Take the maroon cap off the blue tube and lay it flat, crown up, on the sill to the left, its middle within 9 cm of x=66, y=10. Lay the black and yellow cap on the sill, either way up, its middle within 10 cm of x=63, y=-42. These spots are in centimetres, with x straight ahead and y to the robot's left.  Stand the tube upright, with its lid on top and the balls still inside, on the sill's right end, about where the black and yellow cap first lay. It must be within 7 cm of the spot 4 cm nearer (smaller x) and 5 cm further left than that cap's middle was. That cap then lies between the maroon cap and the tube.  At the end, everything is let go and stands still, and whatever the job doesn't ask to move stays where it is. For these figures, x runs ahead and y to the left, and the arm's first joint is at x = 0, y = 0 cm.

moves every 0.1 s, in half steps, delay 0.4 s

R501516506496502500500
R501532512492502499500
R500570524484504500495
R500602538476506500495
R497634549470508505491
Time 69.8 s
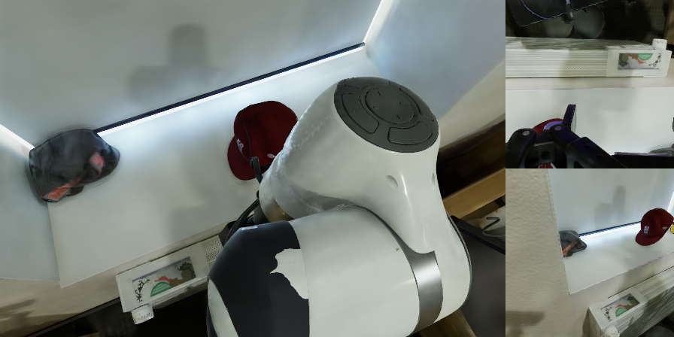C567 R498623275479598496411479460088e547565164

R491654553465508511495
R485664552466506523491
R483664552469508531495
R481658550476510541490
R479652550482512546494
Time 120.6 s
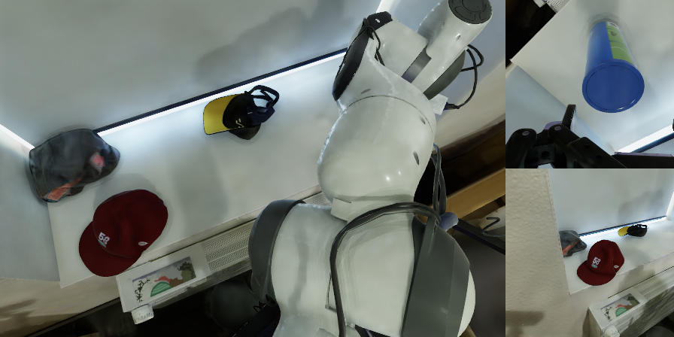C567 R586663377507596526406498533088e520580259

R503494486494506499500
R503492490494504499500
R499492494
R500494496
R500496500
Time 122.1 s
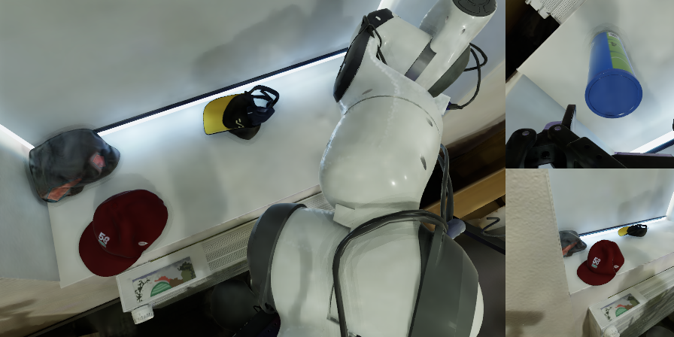C567 R585661373508597522406499535088e520578257

R502502502
R502502502
R502502502
R502502502
R502502502
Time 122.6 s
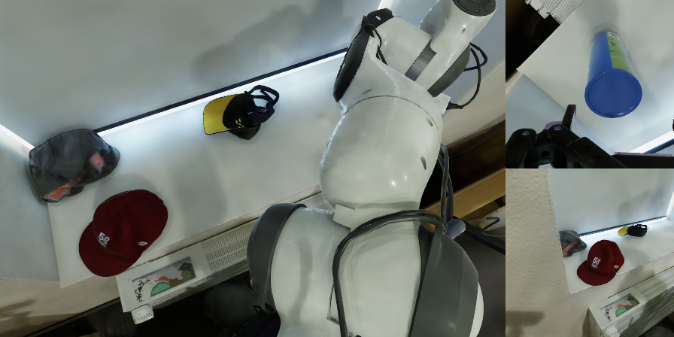C567 R585661374508597522406500535088e520578257

R502502502
hold
hold
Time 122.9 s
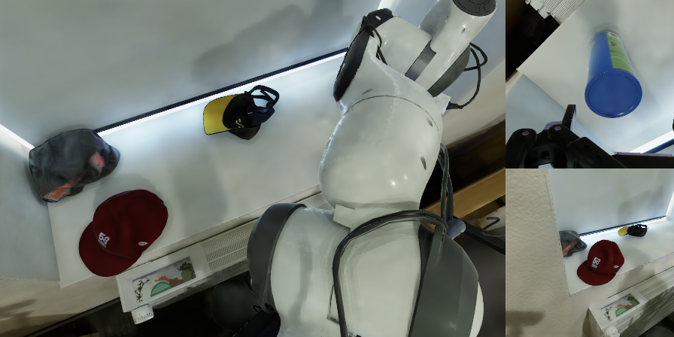C567 R585661374508597522406500535088e520578257

done
